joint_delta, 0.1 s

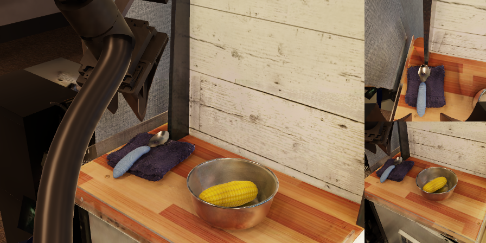R joints 28 92 68 -29 9 13, 351 166 108, 58 14 -80, 21 -98 -1, 44. Camera -67 -306 408, 67 59 -45, 66 -75 0

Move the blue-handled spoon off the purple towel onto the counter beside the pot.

R515529483509513517499
